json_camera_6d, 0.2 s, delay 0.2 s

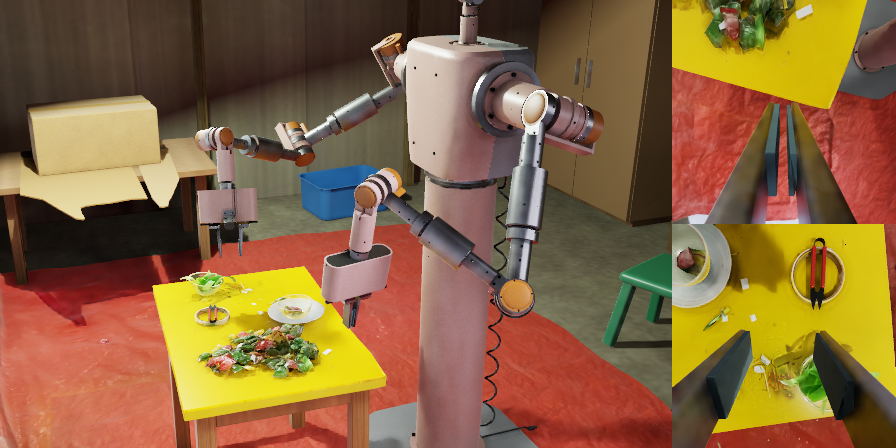R -267 70 2017, 5 100 2, -99 5 -14, 42. L 27 197 1630, -11 86 50, 84 -19 51, 4. Camera 893, 0 -94 -34
{"right": {"position": [-0.267, 0.070, 2.017], "rotation": [0.145, 0.007, -0.989, -0.988, 0.055, -0.144], "gripper": 0.042}, "left": {"position": [0.027, 0.197, 1.630], "rotation": [-0.532, -0.473, 0.702, 0.839, -0.186, 0.511], "gripper": 0.004}}

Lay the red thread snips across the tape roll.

{"right": {"position": [-0.238, 0.018, 2.094], "rotation": [0.140, 0.005, -0.990, -0.989, 0.054, -0.139], "gripper": 0.042}, "left": {"position": [0.027, 0.197, 1.630], "rotation": [-0.533, -0.472, 0.703, 0.839, -0.186, 0.511], "gripper": 0.003}}
